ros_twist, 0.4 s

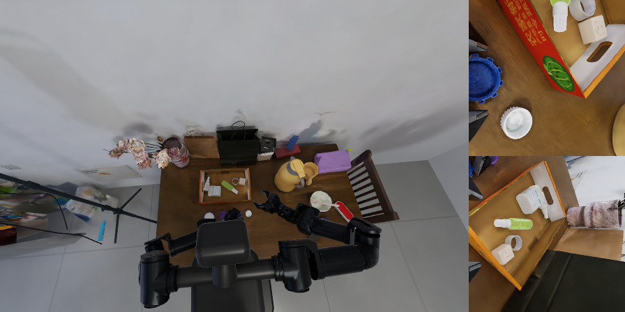R 319 -193 177, 60 61 -52, 71 -71 -1, 68. L 252 -56 18, 50 -42 -75, -65 -76 0, 66. Camera 79 -47 1308, 42 -2 -91, -9 -100 -2

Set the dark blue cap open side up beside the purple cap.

right_twist: {linear: {x: 0.000, y: 0.000, z: 0.000}, angular: {x: 0.00, y: 0.00, z: 0.00}}
right_gripper: {position: 0.068}
left_twist: {linear: {x: -0.012, y: 0.011, z: 0.051}, angular: {x: 0.00, y: 0.00, z: 0.00}}
left_gripper: {position: 0.068}
